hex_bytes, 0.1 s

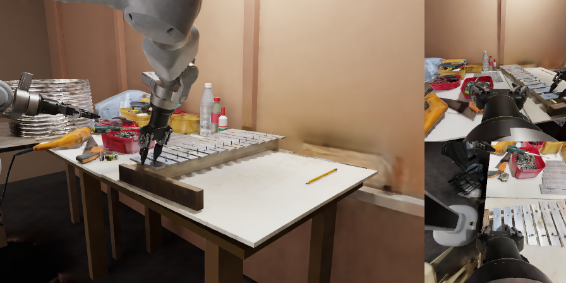R -185 265 903, -31 90 30, 68 0 73, 38. L -400 164 1107, 78 27 57, 59 1 -81, 102. Camera 334, 0 23 97, 100 0 0

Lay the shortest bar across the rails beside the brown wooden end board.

80B83E7728058118043B0800800800800800800000
